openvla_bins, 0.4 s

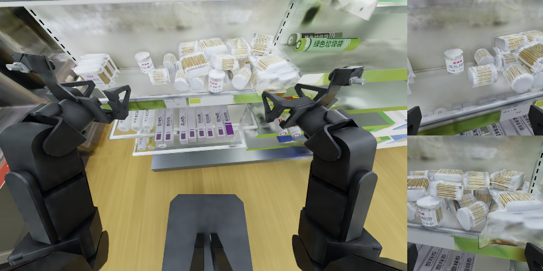R 208 -115 320, -29 -78 55, 96 -25 14, 99. L -242 -122 308, 18 -78 61, 98 15 -9, 99. Base. Camera 343, 0 -50 -87

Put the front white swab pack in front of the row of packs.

128 128 128 128 128 128 253 142 127 128 129 131 151 231 128 128 128
